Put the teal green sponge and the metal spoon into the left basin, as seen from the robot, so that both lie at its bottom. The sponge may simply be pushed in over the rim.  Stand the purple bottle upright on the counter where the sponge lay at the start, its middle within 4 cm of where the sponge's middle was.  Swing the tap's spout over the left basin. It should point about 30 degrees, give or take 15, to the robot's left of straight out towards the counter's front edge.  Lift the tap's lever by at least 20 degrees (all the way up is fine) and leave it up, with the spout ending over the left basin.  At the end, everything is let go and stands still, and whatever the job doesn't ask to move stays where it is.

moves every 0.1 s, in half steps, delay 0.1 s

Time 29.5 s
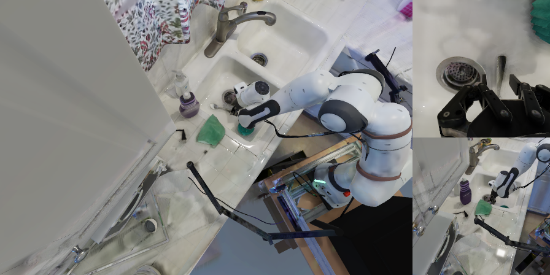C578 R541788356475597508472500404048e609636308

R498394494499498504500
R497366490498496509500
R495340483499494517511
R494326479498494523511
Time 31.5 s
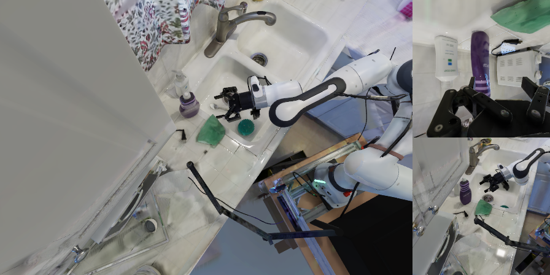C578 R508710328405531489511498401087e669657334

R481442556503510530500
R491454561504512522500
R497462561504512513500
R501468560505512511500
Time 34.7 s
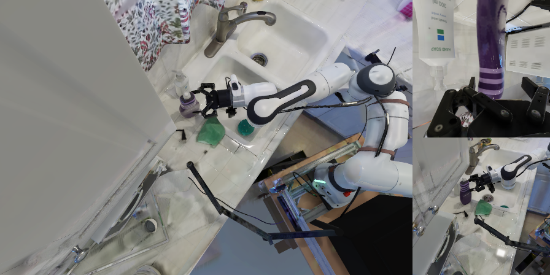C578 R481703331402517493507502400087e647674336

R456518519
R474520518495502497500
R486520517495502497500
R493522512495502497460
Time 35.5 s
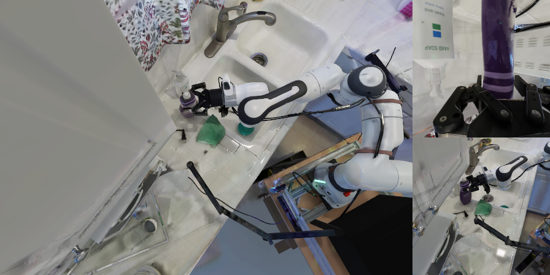C578 R477704333402518495505501400054e641674336

R496512501496498499460
R496514499498498499460
R496514499500498500460
R498514499500498500460
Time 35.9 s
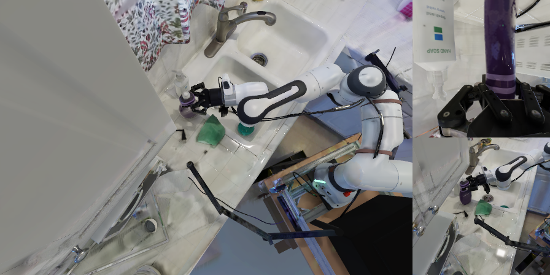C578 R476704334402518495505500400048e641674336

R498512499500498500460
R499512498
R500512500
R500514500
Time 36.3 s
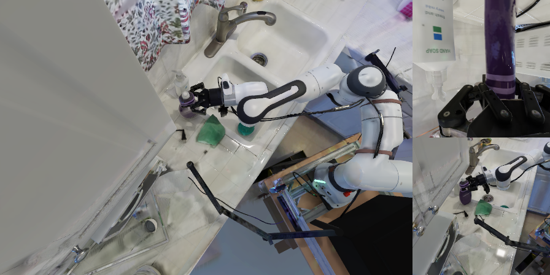C578 R476704333402517494506500400047e641674335

R500512500
R500512500
R500514500
R500514500
R500512500
R502512499
R502514499
R502514499
R502514499
R502514499
R502514499
R502514499
R502512499
R502514499
R502504499
R501494498
R502466493
R503438489
R504412478
R508388469500498500490
R511380445502492501490
R516380425502488501490
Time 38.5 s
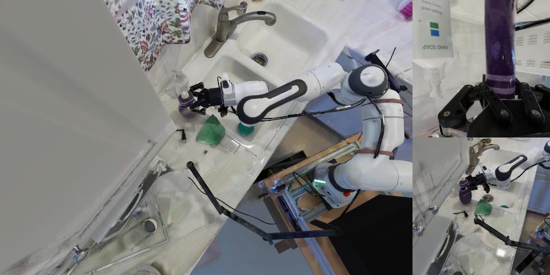C578 R475699332402518493506499400047e641670335

R527400394503480503490
R538420374501474504490
R565436366499466504490
R589442368500458506490
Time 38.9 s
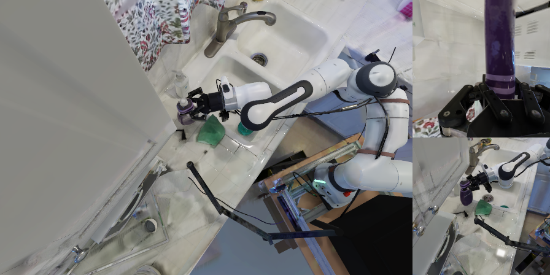C578 R477693316403518483517498402047e643665335

R617442374499450511490
R638438381500446513490
R649432382497444518490
R651428381495444520490
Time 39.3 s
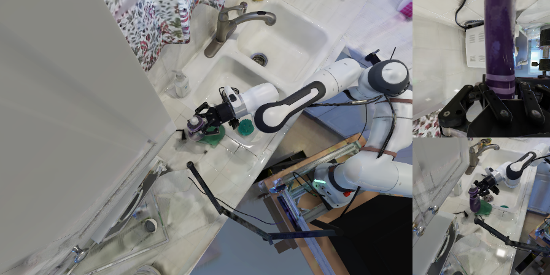C578 R491696299412520457543496410047e655666336

R646424378494446523490
R639422378495448524490
R630422381495456524490
R623424385495462524490
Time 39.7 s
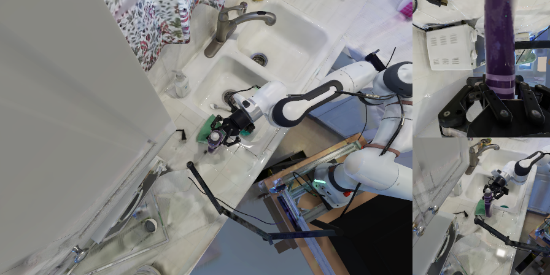C578 R511697282427517434566494425046e671672336

R616428391497470524490
R613434394496474522490e581512476
R603440403498480521490e576502476
R595446412497484520490
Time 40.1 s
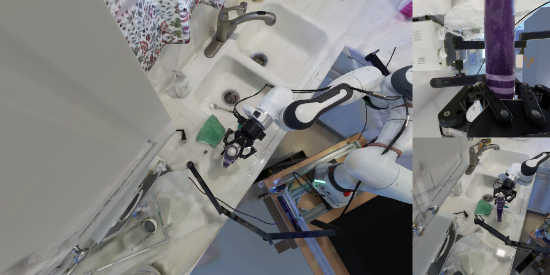C578 R525695268437513424577495436046e680675334

R578462431498488515490
R562478447498492513490
R540498467498494513490
R524512483500498513490e517502493
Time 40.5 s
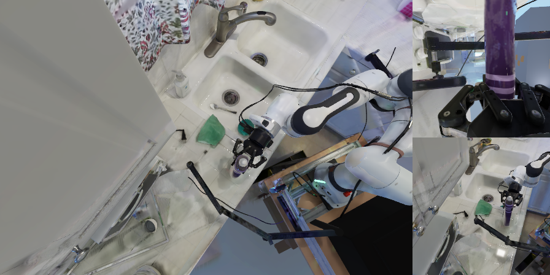C578 R533699260441512420580495440046e685675332

R516508489500498515490e512498497
R510502493500500515490
R507492494501500512490
R507500494503500510490
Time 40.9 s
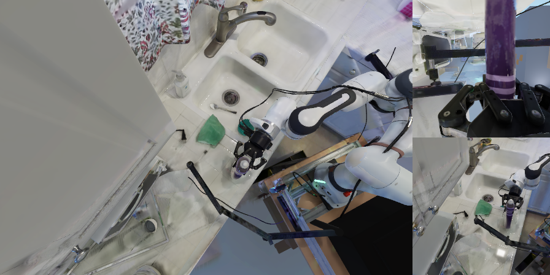C578 R534703259441509420580496440046e685676332

R507500494503500510490
R507500496502500508490e504488499
R507500496502500508490e504488499
R507500496504500507490
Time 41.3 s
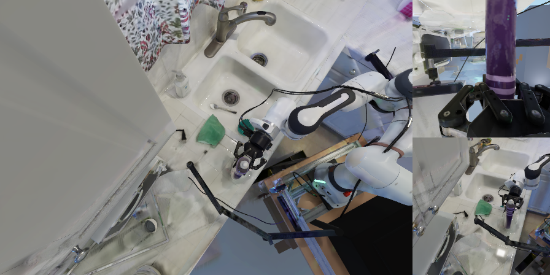C578 R534703259441508420580497440046e685676332

R507500496504500505490
R507500496504500505490
R507500496506500505490
R506500498505500503490
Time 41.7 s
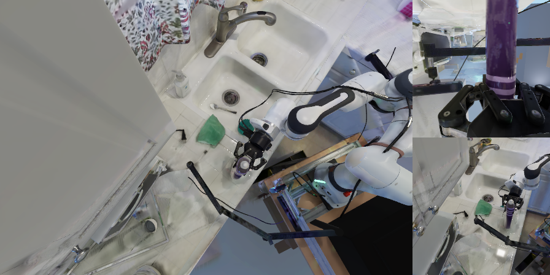C578 R534703259441507420580498440046e685676332

R506500498
R503500503
R503500503
R501500504
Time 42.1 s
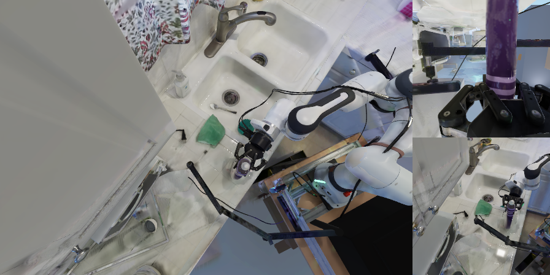C578 R535703258441507420581500441046e685675332

R501500504
R502500506
R502500506
R499500504
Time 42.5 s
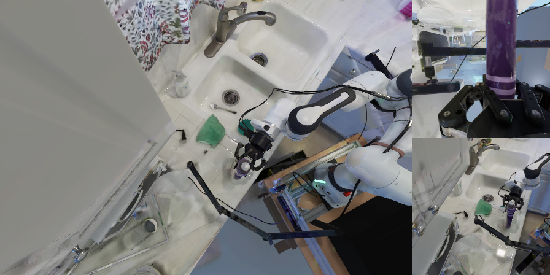C578 R535703258441508420581500441046e685675332

R499500504
hold
hold
hold
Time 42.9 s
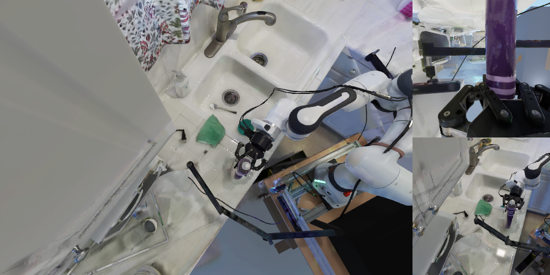C578 R535703259441508420580500440046e686675332

hold
R498500501500500500540
R498500501500500500540
R498500501500500500540
R501498498500498500533
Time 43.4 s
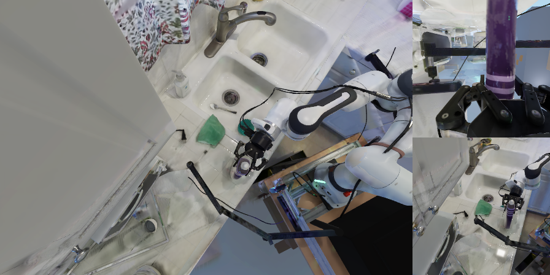C578 R535703260440509421580500439064e686674332

R500496492499496502524
R499492490499496502515
R499492490497496503505
R499492490
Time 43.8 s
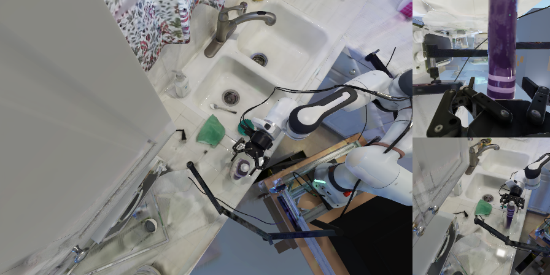C578 R535704260440510421579500439088e686674332

R499492490
R500492492
R498492494
R498494499
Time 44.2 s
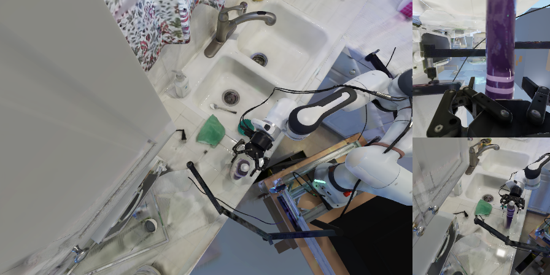C578 R535703259441509420580500440088e686674332

R499496502
R499498502
R505500511
R511502518
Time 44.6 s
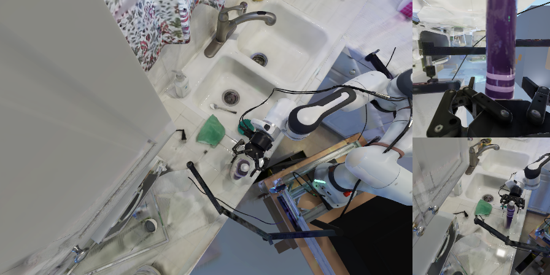C578 R535702259441507420581500441088e686675332

R531500541
R547498561e566466470
R570494590e592454452
R586494608
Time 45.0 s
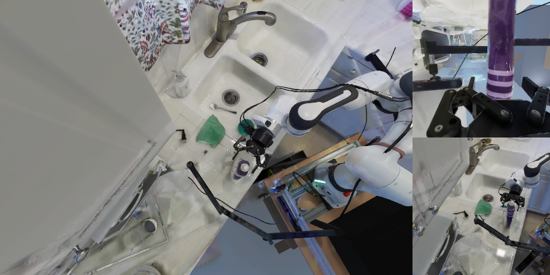C578 R539702265442506419581500442088e692674329

R592492623505504494500
R590490630508504491500
R572488639514506485493
R555490646521508479493
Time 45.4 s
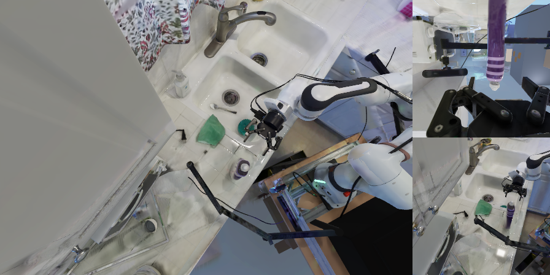C578 R551700285440507421580501440087e705670321

R537488656525508472487
R526490661530508468493
R522492667532508466487
R521492671533510463494
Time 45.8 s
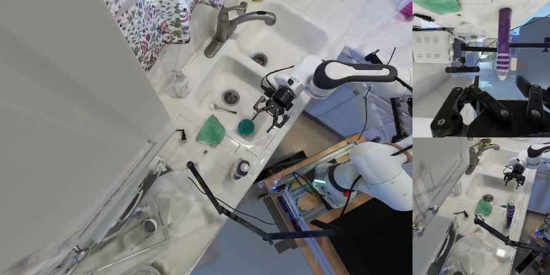C578 R556697309436520426576501435072e708660317

R519492674533512463488
R517492674531514464494
R516490677529516464487
R516486677525520466492
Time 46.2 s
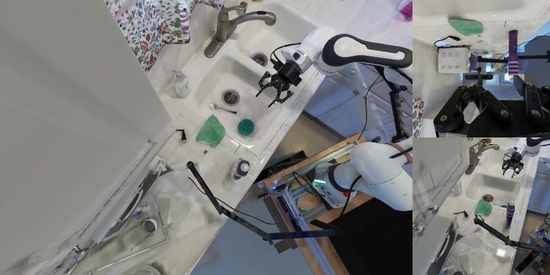C578 R560695335435538435571500429060e704650316

R517482678523524466487
R521482679520528467494e430414497
R524484681518534468488
R526482682516538468494
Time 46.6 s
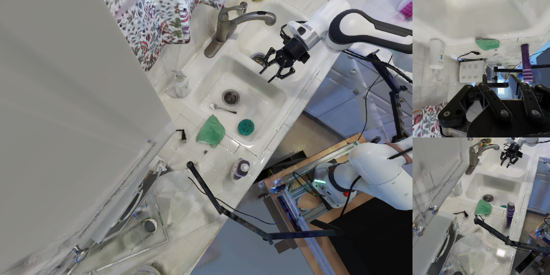C578 R564693362432551448560499420046e698643317

R528480681512544471489
R528476683511548472494
R529476685509552474489
R528474688508558477494
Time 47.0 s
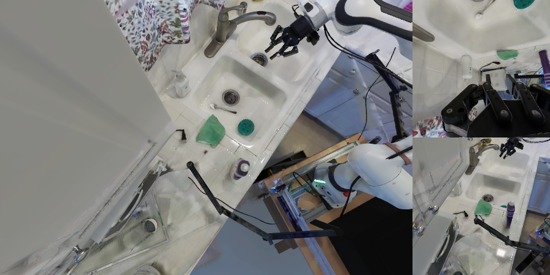C578 R570691387429560464542496409034e692638318

R526472690508560477489
R526470690508562479494
R526466690508562479489
R526462690508562479494
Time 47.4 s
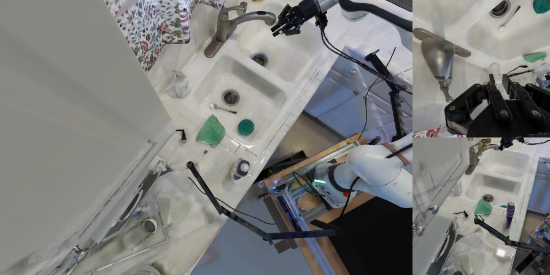C578 R576690413427567485514494401021e685636321

R526460688507560481490
R525456686507560481495
R520464669508556485491e400506529
R514470654509552487500e402516529
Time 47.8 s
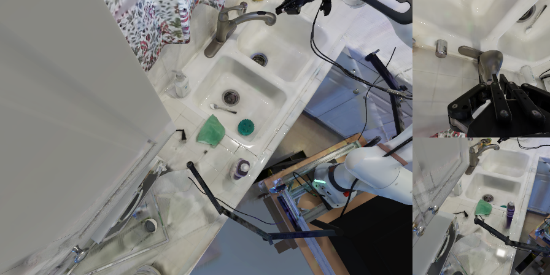C578 R581689438433574505486494401010e675637325

R505490624507542490494
R498504601508536493500
R488530572507528496500
R480554554506522500500
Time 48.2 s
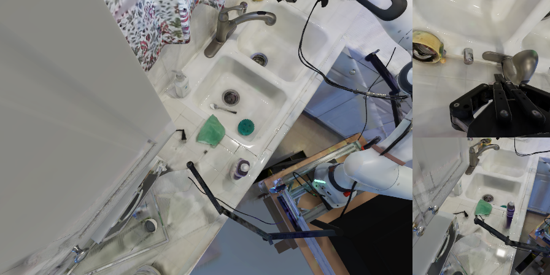C578 R583692452440578517470498405004e666641328

R477564534507516502500
R475564522506512505500
R479544512506510505496
R483526507505508503514
